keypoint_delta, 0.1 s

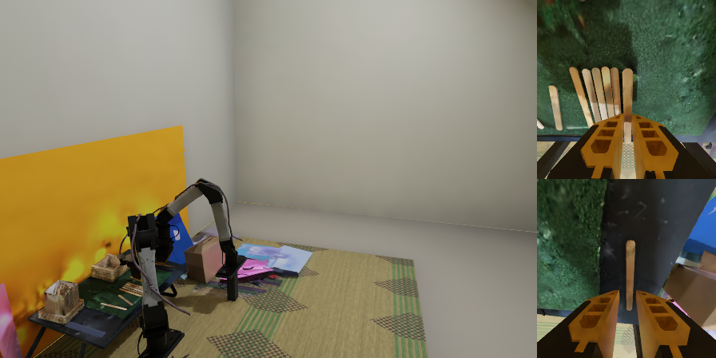R -505 814 1582, -10 99 8, 11 -7 99, 20. L -559 808 1413, -11 99 7, 31 -3 95, 8. Camera 855, 0 25 97, 100 0 0

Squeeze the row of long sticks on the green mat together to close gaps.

R499508503500499503499500494 L498509499499499496502499504
